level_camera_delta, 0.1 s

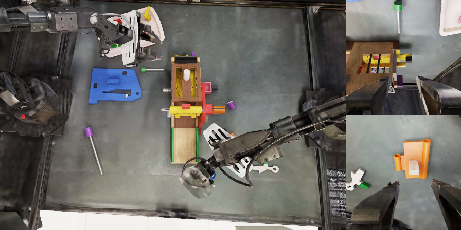R 159 788 106, 18 97 17, -63 -2 78, 41. L -46 728 386, 64 77 6, -4 -4 100, 43. Camera 863, 0 97 25, 100 0 0

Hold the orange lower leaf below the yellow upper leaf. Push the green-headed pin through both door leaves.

R504499500500499499501 L473526499498500509499
